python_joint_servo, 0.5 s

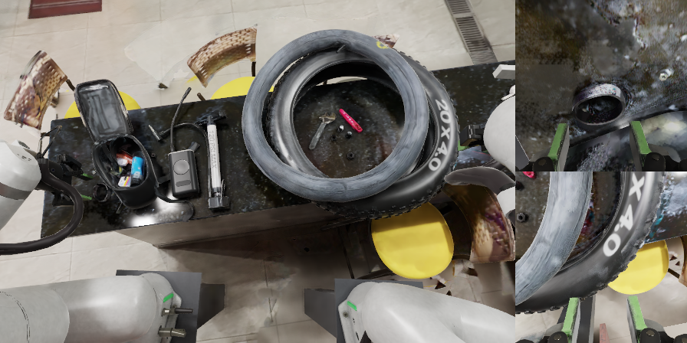R joints -12 -38 -11 -153 -4 124 -17, 356 -452 295, 17 0 -99, -1 -100 0, 44. L joints 8 -3 31 -158 -19 146 -40, 295 504 66, 4 -24 -97, 99 14 0, 56. Camera 67 -5 907, 33 3 -94, 4 -100 -1
right.servo_j([-0.212, -0.666, -0.195, -2.668, -0.073, 2.171, -0.296])
right.gripper.move(0.044)
left.servo_j([0.145, -0.059, 0.540, -2.758, -0.328, 2.554, -0.706])
left.gripper.move(0.056)

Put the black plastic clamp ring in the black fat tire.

left.servo_j([0.095, 0.066, 0.522, -2.757, -0.534, 2.640, -0.601])
left.gripper.move(0.082)
